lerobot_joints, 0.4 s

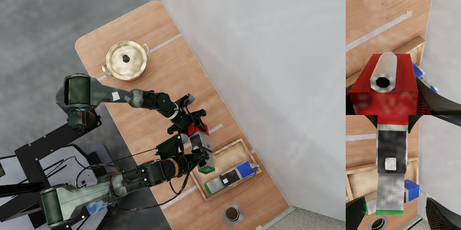R joints -12 65 -51 -3 42 -95, 297 -216 214, 60 -14 -79, 79 -4 61, 71. L joints -27 103 -59 -78 25 -33, 366 -123 113, 41 -64 -65, 81 -7 58, 48. Camera 213 -201 1102, 10 18 -98, 87 -49 0
{"right_j1.pos": -12.2, "right_j2.pos": 64.8, "right_j3.pos": -50.6, "right_j4.pos": -3.3, "right_j5.pos": 41.9, "right_j6.pos": -94.5, "right_grip.pos": 71, "left_j1.pos": -27.3, "left_j2.pos": 103.3, "left_j3.pos": -58.7, "left_j4.pos": -77.9, "left_j5.pos": 24.8, "left_j6.pos": -32.7, "left_grip.pos": 48}

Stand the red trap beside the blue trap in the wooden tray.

{"right_j1.pos": -12.5, "right_j2.pos": 65.5, "right_j3.pos": -51.5, "right_j4.pos": -2.8, "right_j5.pos": 43.1, "right_j6.pos": -94.9, "right_grip.pos": 72, "left_j1.pos": -27.7, "left_j2.pos": 103.1, "left_j3.pos": -59.5, "left_j4.pos": -77.4, "left_j5.pos": 23.5, "left_j6.pos": -33.8, "left_grip.pos": 3}
